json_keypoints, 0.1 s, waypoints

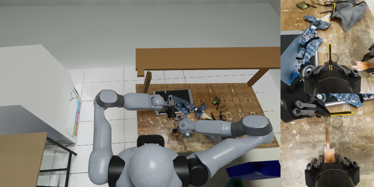R 302 -239 13, 18 0 -98, -5 -100 -1, 33. L 423 -242 53, 0 -56 -83, -100 1 0, 9. Camera -80 31 1254, 51 0 -86, -1 -100 -1
{"right": {"points": [281.3, -239.6, 131.6, 303.9, -212.8, 13.7, 301.0, -266.1, 13.1]}, "left": {"points": [422.7, -174.9, 152.0, 407.8, -242.2, 52.6, 437.2, -242.4, 52.7]}}

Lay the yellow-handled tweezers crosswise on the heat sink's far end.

{"right": {"points": [281.7, -239.3, 131.7, 303.0, -229.4, 13.6, 301.8, -249.3, 13.4]}, "left": {"points": [423.0, -176.7, 152.1, 412.0, -243.9, 52.8, 432.0, -244.1, 52.8]}}
